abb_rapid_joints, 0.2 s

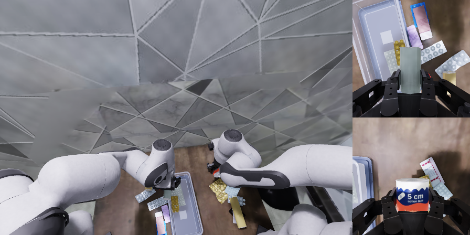R joints 1 -13 -31 -155 -11 143 -17, 343 -174 151, 0 0 -100, 19 -98 0, 51. L joints -19 -10 32 -153 -5 139 101, 263 88 147, -16 -4 -99, 11 99 -6, 31. Camera -42 72 1067, 63 -4 -77, -4 -100 1
T_ROB_R: MoveAbsJ [1.5,-13.3,-31.2,-155.2,-11.4,143.0,-17.2], vmax, fine, tool0;
T_ROB_R: g_MoveTo 50.8;
T_ROB_L: MoveAbsJ [-19.4,-10.3,32.1,-153.0,-4.5,139.0,100.9], vmax, fine, tool0;
T_ROB_L: g_MoveTo 31.5;

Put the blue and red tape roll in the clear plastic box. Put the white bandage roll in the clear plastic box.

T_ROB_R: g_MoveTo 10.9;
T_ROB_L: MoveAbsJ [-22.2,-1.1,32.4,-143.7,-8.1,135.4,110.0], vmax, fine, tool0;
T_ROB_L: g_MoveTo 0.3;
